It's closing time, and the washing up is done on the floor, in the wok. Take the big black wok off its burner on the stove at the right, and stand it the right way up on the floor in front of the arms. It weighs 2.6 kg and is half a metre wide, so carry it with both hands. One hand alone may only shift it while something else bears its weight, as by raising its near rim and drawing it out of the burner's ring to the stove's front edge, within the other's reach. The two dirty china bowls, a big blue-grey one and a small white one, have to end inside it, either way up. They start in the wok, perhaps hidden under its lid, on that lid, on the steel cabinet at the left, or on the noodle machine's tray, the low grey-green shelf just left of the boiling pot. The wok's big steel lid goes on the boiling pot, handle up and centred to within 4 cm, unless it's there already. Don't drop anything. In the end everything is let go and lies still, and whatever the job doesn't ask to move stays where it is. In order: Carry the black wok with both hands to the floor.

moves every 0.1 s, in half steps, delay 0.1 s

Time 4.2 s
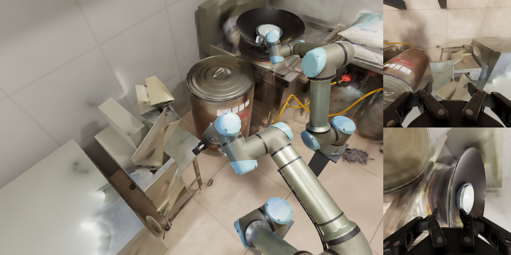C551 R602743621512565575523424561057 L484706390467588535428500431087

R508544550
R509540547
R509538544
R505522528500500500460
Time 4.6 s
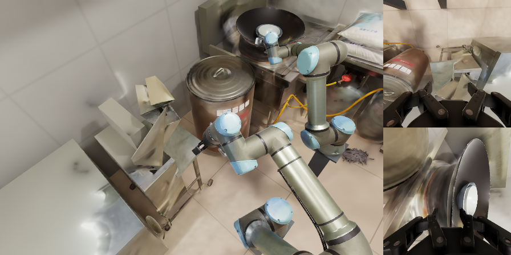C551 R603751630512565575523424561057 L484706390467588535428500431087

R503510511500500500460
R501500501503500500460
R500500500501500501460
R501502499500500500474
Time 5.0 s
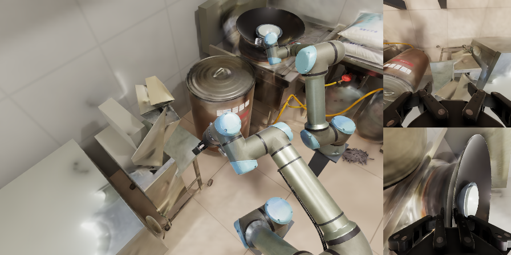C551 R603752633512564576523424561021 L484706390467588535428500431087

R501502499499500499485
R501504499499500499490
R501504499500500500490
R499504499500500500490
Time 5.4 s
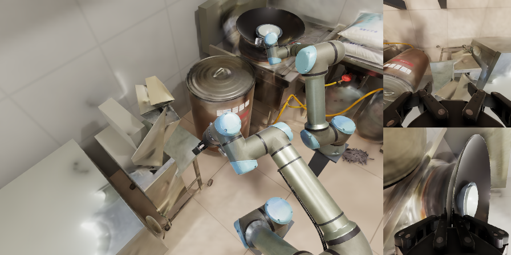C551 R604752633512564576523424561010 L484706390467588535428500431087

R499504499
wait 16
R500500497
R500498497497500500490
R500492497
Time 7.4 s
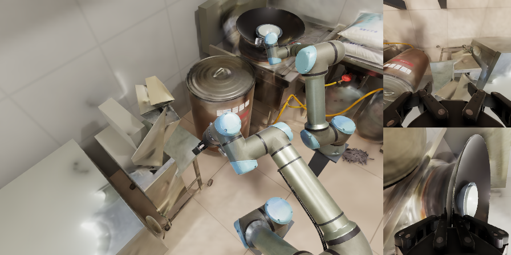C551 R604752633512564576523424561009 L484706390467588535428500431087

R500488497496500501490
R500480500494500503490
R500474500494498503490
R500462500493498504490
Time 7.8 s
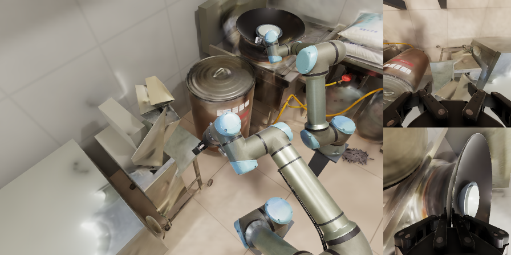C551 R604751632512567573523426564010 L484706390467588535428500431087

R503454500494498505490
R503442500490500507490
R503440497490498507490
R502438496489498505490
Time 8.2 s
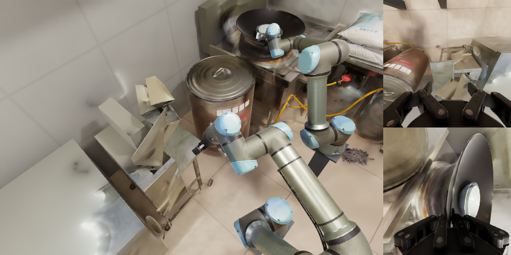C551 R604745632509572568524432569011 L484706390467588535428500431087

R502442493489498505490
R500446492489498505490
R500450486490498507490
R499460482491498505490
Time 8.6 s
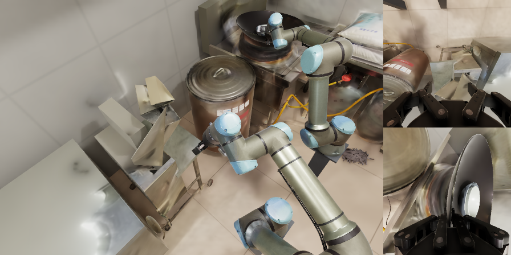C551 R604737630506579561525439575011 L484706390467588535428500431087

R499468476493498504490
R499480473
R501488472499496501490
R508490471499494499490
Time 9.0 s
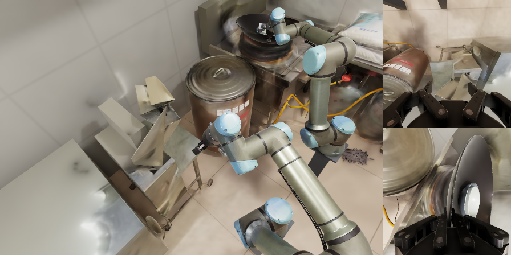C551 R603734625504582557526444579010 L484706390467588535428500431087

R511486471497492497490
R522478474497492497490
R525474477496492496490
R529472481496490496490
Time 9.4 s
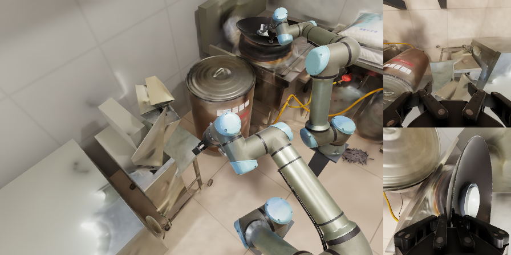C551 R606733620503584555521446582010 L484706390467588535428500431087

R527472482496490496490
R530470485497490497490
R532470484496490496490
R533472485495490494490
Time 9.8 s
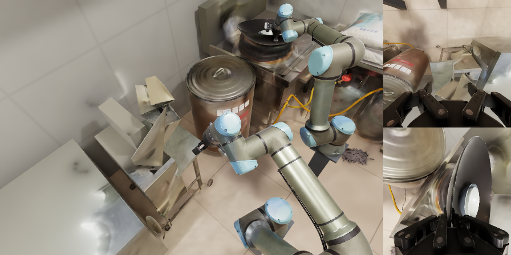C551 R611730617502586551514449585010 L484706390467588535428500431087

R532472487495490494490
R531470490495490494490
R533470488496490496490
R536468491495490494490
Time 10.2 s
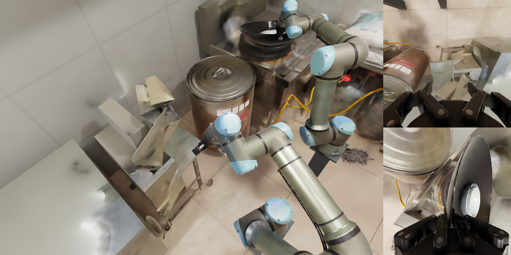C551 R616727614502588547507453588010 L484706390467588535428500431087

R536470491495490494490
R500500500500500500491
R500500500500500500490
R473522501504506504490
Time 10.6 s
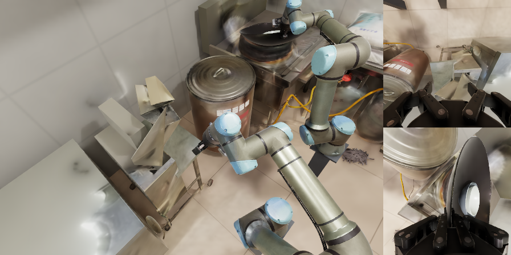C551 R620726612502590544503456590010 L484706390467588535428500431087

R486508502500500500490
R490504504
R493502504
R500496503
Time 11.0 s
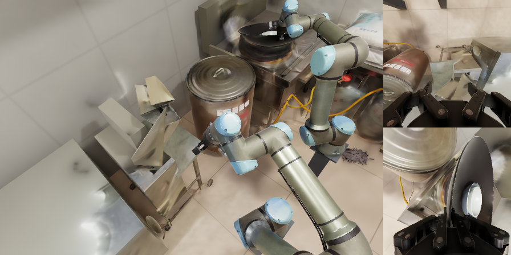C551 R617728612502590544505456590011 L484706390467588535428500431087

R500496503
R500496503
R500496503
R500496503
R500496503
R500496503
R500496503
R500496503
R500496503
R500496503
R500496503
R500496503
R500496503
R500496503
R500496503
R500496503
R500496503
R500496503
R500496503
R500496503
R503494503
R506492503
R508490500501498499490
R511486500
R516480499500496497490
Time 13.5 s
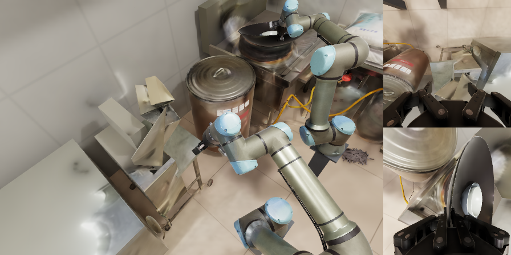C551 R617728612502590544504456590011 L484706390467588535428500431087

R518478499500496497490
R526472498499494496490
R528468498499492496490
R533462500497492497490
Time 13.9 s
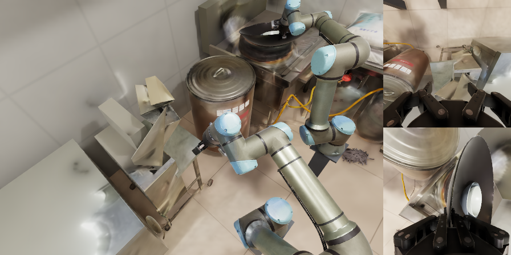C551 R621726611503591542500458591011 L484706390467588535428500431087

R533458500497492497490
R535460500496492496490
R535462500496490493490
R533474497497490494490
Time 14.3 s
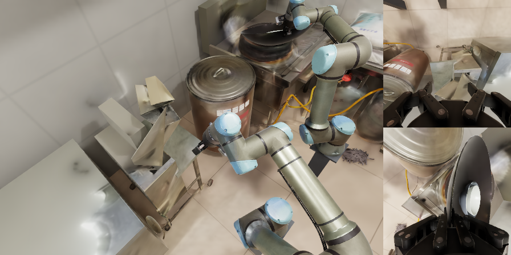C551 R626721611503592539494462592010 L484706390467588535428500431087

R530484494499492493490
R521502491503496494490
R513512488507498496490
R509518486511498500490
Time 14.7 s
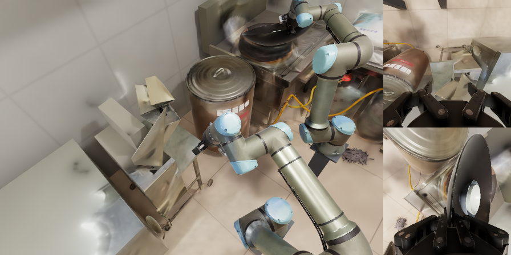C551 R631720610505593538489463592010 L484706390467588535428500431087

R512516486513496502490
R516514488514494503490
R517514486515492505490
R519520482515492505490
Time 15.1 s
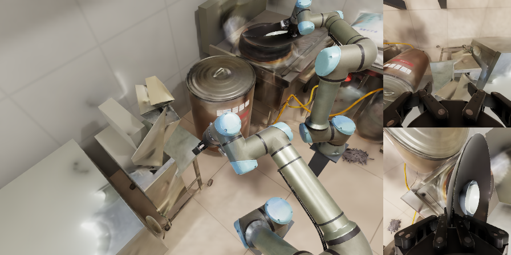C551 R633724607503590544487456589009 L484706390467588535428500431087

R519520482514492506490
R519520482514492506490
R522520482514492506490
R520522481517492506490
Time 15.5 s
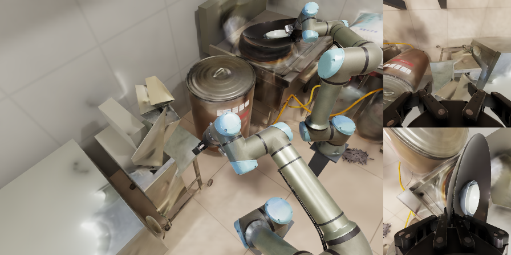C551 R636728605497585552485448584010 L484706390467588535428500431087

R522524479517492506490
R522524479517492506490
R520524478515492505490
R521522475515492505490
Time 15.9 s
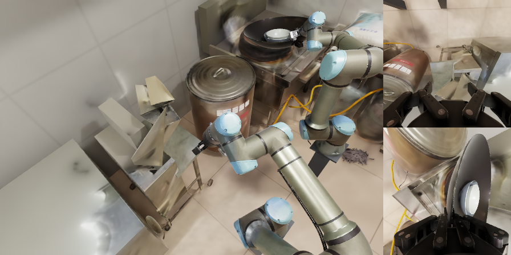C551 R640732601491579560483439578010 L484706390467588535428500431087

R519522471514492503490
R518520467514494503490
R518518464513496502490
R515512464510496502490
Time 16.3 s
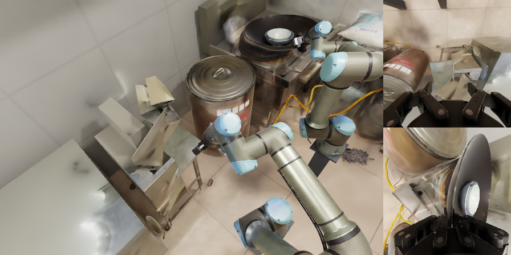C551 R643736596486574566481432571010 L484706390467588535428500431087

R515508464507496502490
R509504478
R503502489
hold
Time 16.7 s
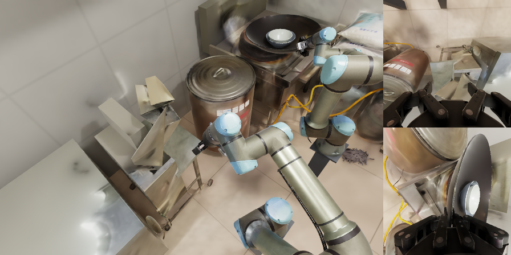C551 R646738591484571568481430568010 L484706390467588535428500431087

hold
R500498497
R502498493
R503498489
R503498486
R505496482499500499490
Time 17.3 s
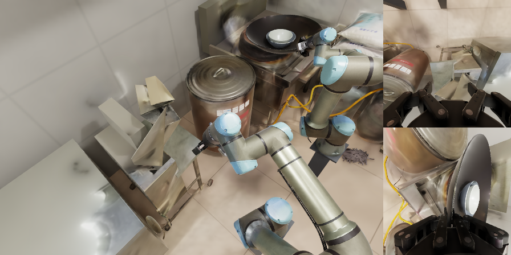C551 R646738590484571569480430568010 L484706390467588535428500431087

R506496478
R509494469496500498490
R511496462
R513496452496498498490
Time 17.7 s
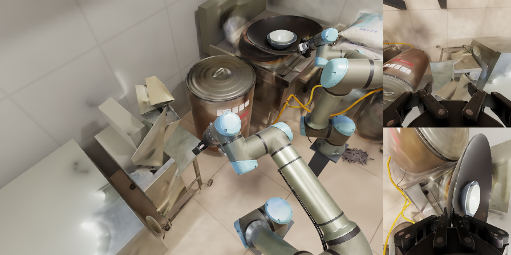C551 R647737585485572568480431569010 L484706390467588535428500431087

R513498447
R513504441
R513510438499500501490
R513516435
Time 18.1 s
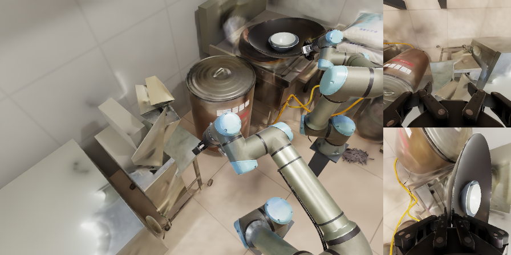C551 R649738576485573566479432570010 L484706390467588535428500431087

R513518435
R515522434501500501490
R516524435
R516528435503498503490
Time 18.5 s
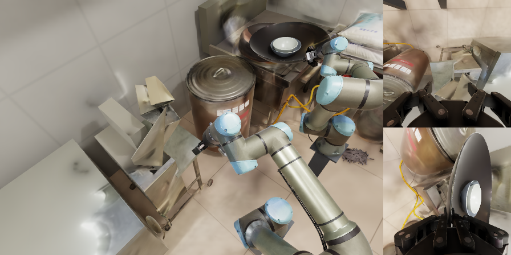C551 R652741564484573566480432571010 L484706390467588535428500431087

R516528438
R514530442
R514532448501498501490
R513536455503498503490
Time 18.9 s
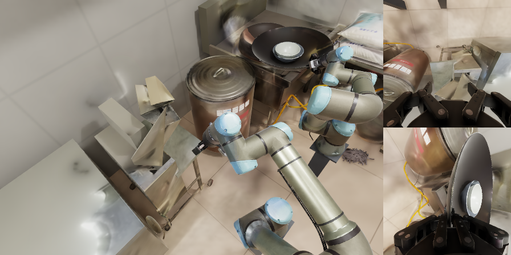C551 R655747553482573566480431570010 L484706390467588535428500431087

R510536461506498503490
R507538469507500502490
R506540475507500502490
R506538483510500502490
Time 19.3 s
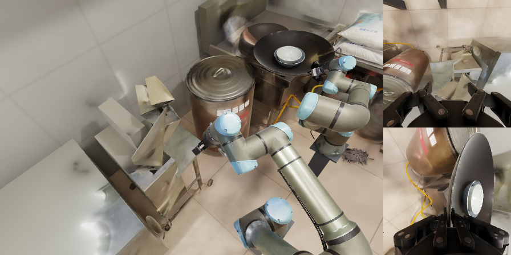C551 R656754545481571568481429568011 L484706390467588535428500431087

R506536486510500502490
R505534490510498502490 L512506524502502496500
R504532493510498502490 L527514549502504493500
R503530494510498502490 L547524590503508489500
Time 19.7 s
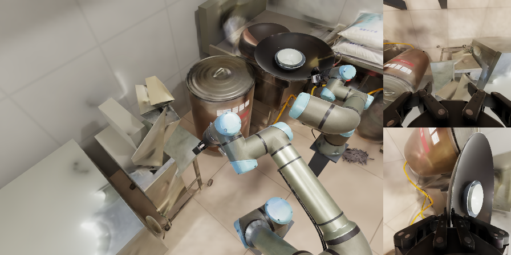C551 R657762543480567571482426565011 L486707392468588536427502431087

R502528496510500502490 L561530611503512486500
R504526496507498502490 L569536628505514482500
R506526497507498502490 L571538631506512480500
R516520493506494500490 L571538634506512480500
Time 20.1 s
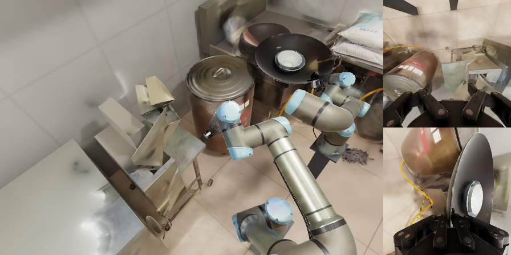C551 R658768541478564574482423561011 L496712411479589540423510437087

R520514489506490500490 L571538634505512482500
R533502485504484499490 L570538632505514482500
R540496484501482499490 L571536634505512482500
R550494486497480497490 L571536634505512482500
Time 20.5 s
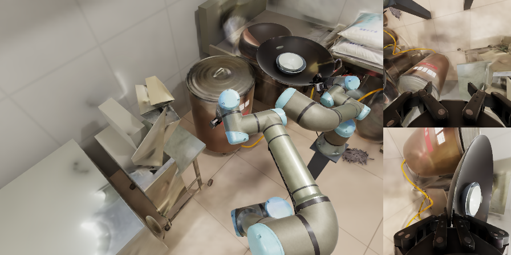C551 R662770539473561574478421558010 L509719435493590544420521444087

R554494487496478498490 L571534634505512482500
R559496502496472498490 L571534634506514483500
R563496512496468498490 L573534632506514483500
R564496527497462497490 L573536632505512482500
